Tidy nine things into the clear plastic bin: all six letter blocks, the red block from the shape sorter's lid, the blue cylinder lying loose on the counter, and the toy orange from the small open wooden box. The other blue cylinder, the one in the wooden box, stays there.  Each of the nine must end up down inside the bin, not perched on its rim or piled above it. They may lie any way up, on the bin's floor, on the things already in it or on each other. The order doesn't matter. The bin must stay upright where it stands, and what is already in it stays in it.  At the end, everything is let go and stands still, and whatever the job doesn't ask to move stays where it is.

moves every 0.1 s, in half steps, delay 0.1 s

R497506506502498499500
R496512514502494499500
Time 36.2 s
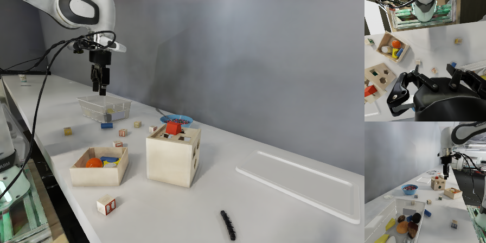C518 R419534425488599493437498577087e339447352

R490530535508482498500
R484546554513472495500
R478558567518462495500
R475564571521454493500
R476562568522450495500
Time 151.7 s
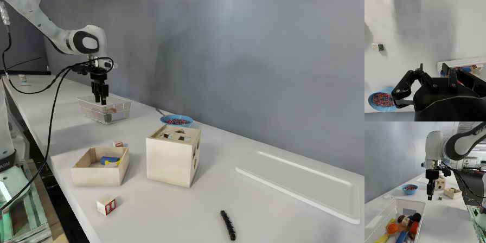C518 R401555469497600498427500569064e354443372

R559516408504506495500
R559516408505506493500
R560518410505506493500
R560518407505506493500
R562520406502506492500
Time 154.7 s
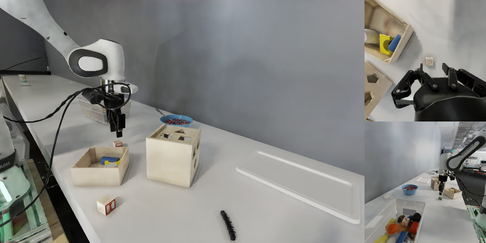C518 R436573419498600501436498577064e354443364

R504506491
R501502497
hold
hold
hold
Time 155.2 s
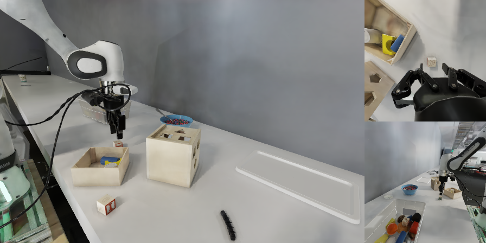C518 R437574418500600500435500576064e354443365

hold
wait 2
R502520503
R504540507500504500500
R507556508
R507564508
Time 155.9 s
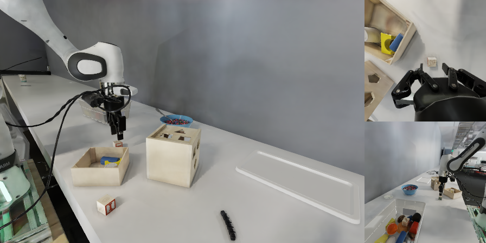C518 R437577418501600500435500576064e356443367

R506560506
R503554505
R503540505501504502460
R500526504501504502460
R498514505501504502460
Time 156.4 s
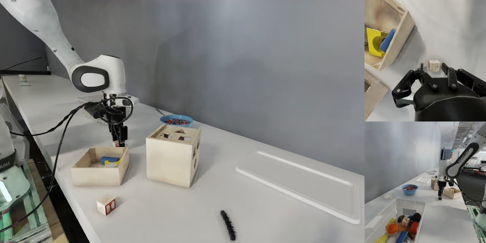C518 R438586418500600499435501576057e363443372

R497508504501504502460
R497502504501504502460
R495498503503504501469
R491478500503504501469
R487458498503504501469
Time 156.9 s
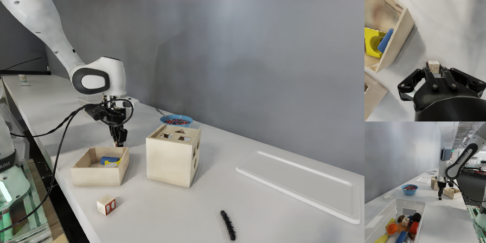C518 R438587418500600499435501576031e363443372

R487418498
R488380500
R491394500
R493422499
R489458497
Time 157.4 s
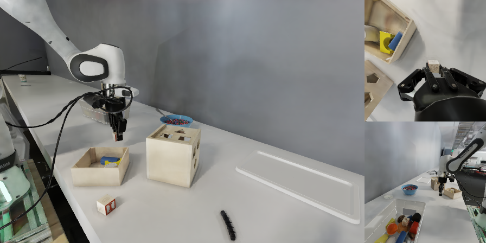C518 R438573419501600500435500576031e355443366

R487482498
R487494498
R487496498
R490494499
R494494501
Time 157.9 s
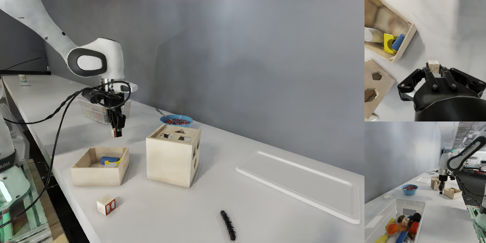C518 R437572418500600500436500577031e352443364

R497494502
R497494504
R499496503
hold
hold
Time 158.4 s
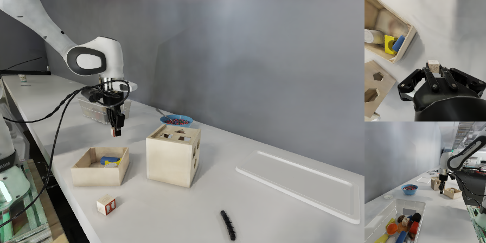C518 R437571418500600500436500577031e351443363

hold
hold
R488494527
R476484552500498500490
R466476574498496501490
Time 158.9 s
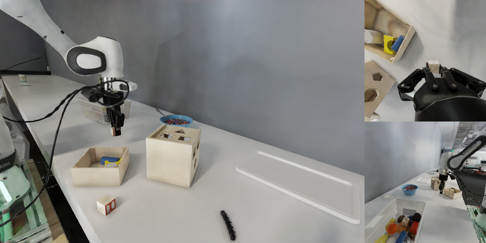C518 R436571419500600500436500577031e351443363

R463468587
R464464588500494500490
R467464589
R468466586500494500490
R468468586500494500490
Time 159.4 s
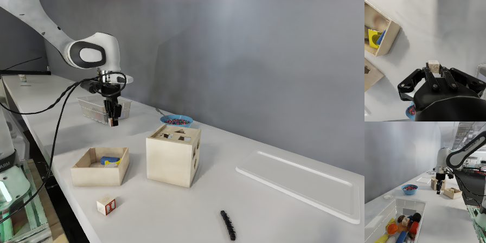C518 R428565436500600500434500575031e350443364

R468470586498494501490
R469472588498494501490
R470474590499492503490
R472476593499492503490
R472480593497492504490
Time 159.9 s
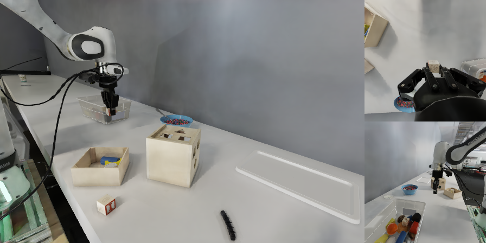C518 R421559449501600501430500572031e350443366

R473482595497494504490
R472482598497494504490
R472484598497494504490
R470484599497492504490
R471486601497492504490
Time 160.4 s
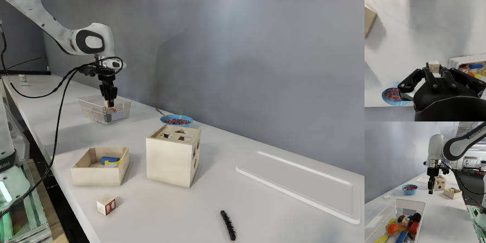C518 R414553465501600501427500568031e353443370

R471488601497494504490
R470490603497494504490
R470496603497494504490
R472500602497494502490
R473508604497494502490
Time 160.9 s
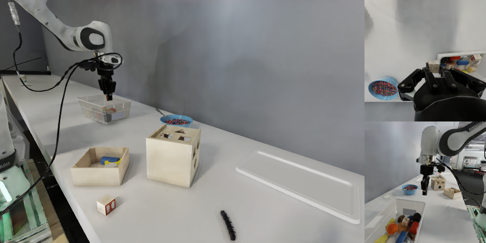C518 R405549483500600502423499564031e358443379

R476514605496494500490
R490516581496494500490
R492524580496496500490
R491530583495496498490
R497526568
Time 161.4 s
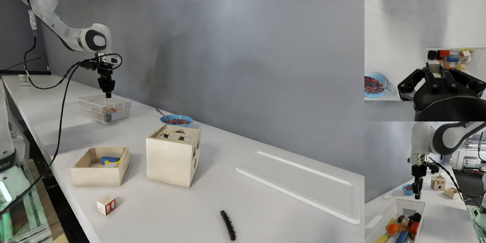C518 R399550497499600502421498562031e363445388

R492536573
R492544576496496497490
R493560577
R492568576
R499562564
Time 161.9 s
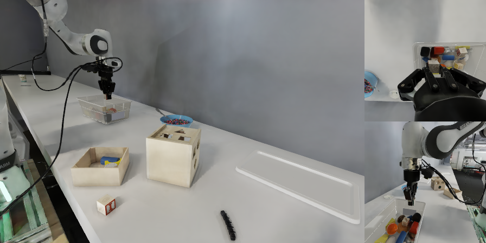C518 R395554506499600500420499561031e368447397

R504562553
R508556544
R509552536
R510548534
R509540529
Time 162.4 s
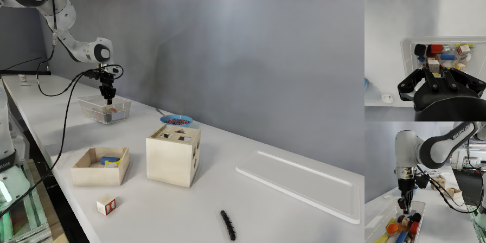C518 R393564512498600499420499561031e371451404

R511536524
R510534517
R510532515
R509534511
R508534510
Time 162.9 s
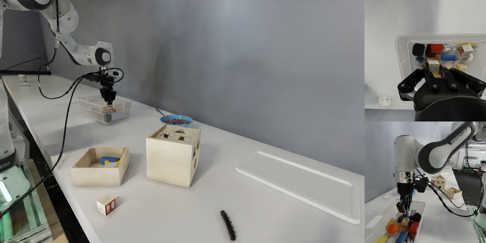C518 R392567513498600499420499561031e373452406

R508532507
R508528507
R511522508
R511520508
R511518508502500495514
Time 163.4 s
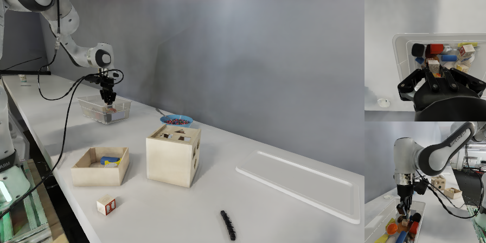C518 R392569513498600499420499560031e373453407

R508518507501500497511
R505514504501500497511
R504508503502500499505
hold
hold
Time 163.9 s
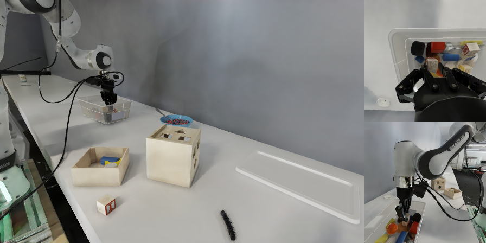C518 R393571514500600500420500560042e374453408

R501496497
R501496497
R499496498
R499496498
R499496498
R499496498
R499496498
R499496498
R499496498
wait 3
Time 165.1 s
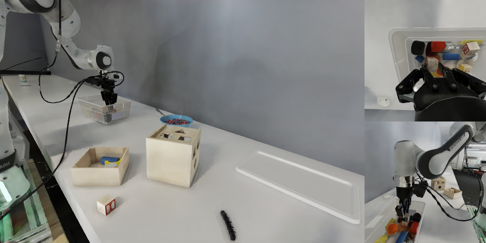C518 R394571514500600501420500561042e373453408

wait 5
R501482497
R500462496
R509422470
R517388445
R528394423
R533414406
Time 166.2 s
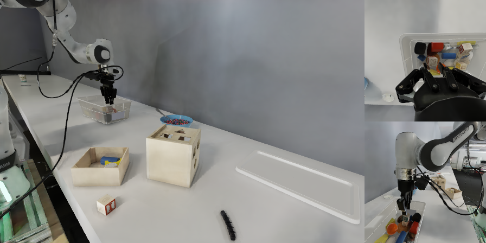C518 R395561511500600501421499561042e371450403

R532448397498498501522
R531474396497496502522
R530488397497496502520
R530494398498496501510
R530496398
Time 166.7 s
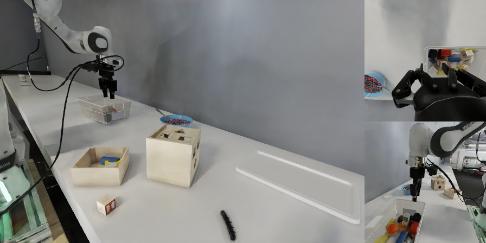C518 R402552493500600500421500561064e363444387

R530496398
R531496400
R531498403
R532500405502496499500
R533502406
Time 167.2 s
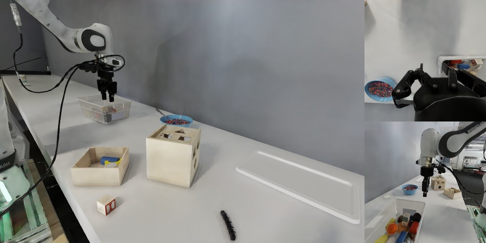C518 R408551474500600499420500560064e357443375

R534504408
R535506410504496500500
R536506412504494500500
R536506412503494498500
R536504412503496498500
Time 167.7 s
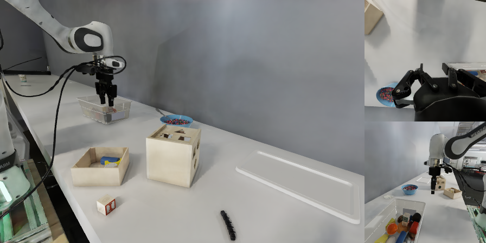C518 R413553458499600499420500559064e352443366

R536504412
R539504410503494496500
R541504409502494495500
R544504407502494495500
R546502406499494494500
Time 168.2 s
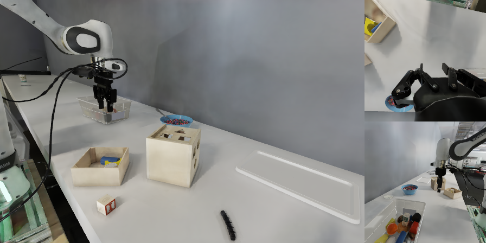C518 R418555442497600500419498559064e346444358

R546502406499494494500
R546502406499494494500
R545502404499494494500
R547502403499494494500
R546502401499494494500
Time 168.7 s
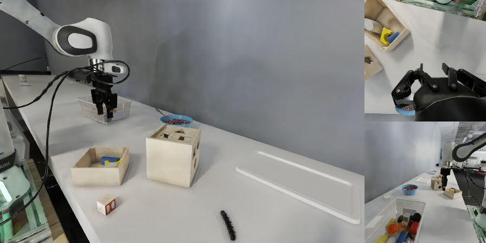C518 R424556425498600501418498557064e341446352

R546502401499494494500
R546502401498496497500
R546500401497496495500
R548500400497496495500
R547500399497494495500
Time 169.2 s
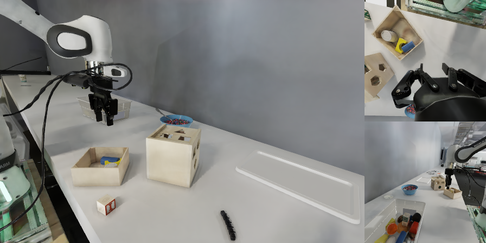C518 R431558406498600501417498556064e336449348

R547502399497494495500
R547502399495494496500
R548502398495496496500
R548502398495496496500
R550502397495496496500
